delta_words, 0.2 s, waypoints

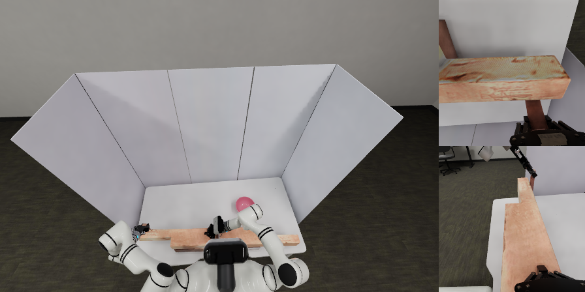R -78 1264 355, -72 70 -2, -3 0 100, 0. L -479 1238 394, -1 76 65, -100 1 -3, 30. Camera 1421, 0 75 66, 100 -1 0

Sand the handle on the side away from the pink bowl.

R right 3 down 3 tipaway 0 L left 29 near 3 tipaway 2 close 30
